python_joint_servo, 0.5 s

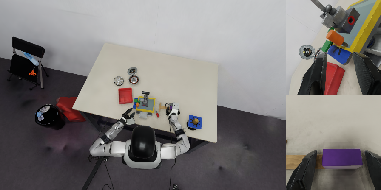R joints -22 -43 27 8 61 20 -27, 391 -225 22, 87 -8 -49, -10 -99 -1, 70. L joints -1 55 -27 -31 5 9 1, 299 90 123, 82 -55 -15, -45 -46 -77, 34. Camera -149 8 1193, 48 1 -88, 6 -100 2
right.servo_j([-0.376, -0.748, 0.466, 0.146, 1.065, 0.342, -0.469])
right.gripper.move(0.070)
left.servo_j([-0.018, 0.967, -0.464, -0.547, 0.083, 0.159, 0.019])
left.gripper.move(0.034)

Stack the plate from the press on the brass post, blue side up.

right.servo_j([-0.373, -0.774, 0.457, 0.091, 1.090, 0.383, -0.495])
right.gripper.move(0.075)
left.servo_j([-0.109, 0.977, -0.654, -0.090, 0.779, -0.131, 0.427])
left.gripper.move(0.028)
